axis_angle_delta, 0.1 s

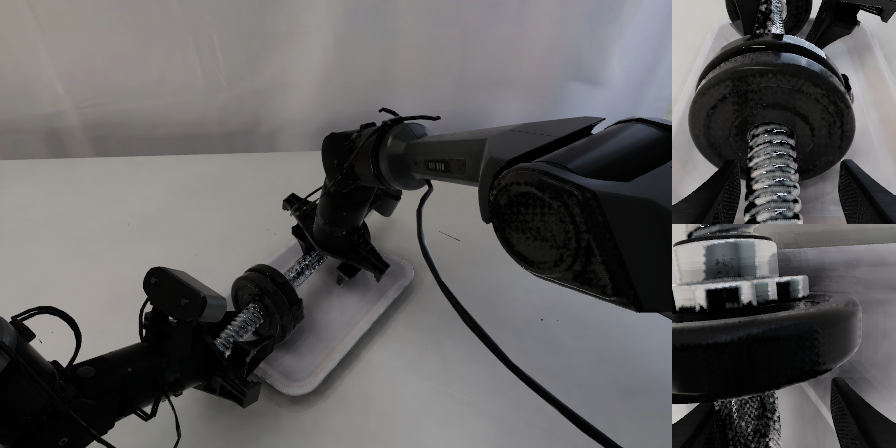R 464 -15 32, 30 18 -94, -57 -76 -32, 54. L 328 77 48, 71 -54 -45, -61 -79 0, 55. Camera -10 -43 462, 79 2 -61, 0 -100 -4

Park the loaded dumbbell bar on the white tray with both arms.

right position: -0.2 -0.2 0.1; rotation: -0.73 0.69 -0.03 0.9; gripper: 5.5
left position: 0.0 0.1 0.2; rotation: 0.50 0.80 -0.33 0.3; gripper: 5.5
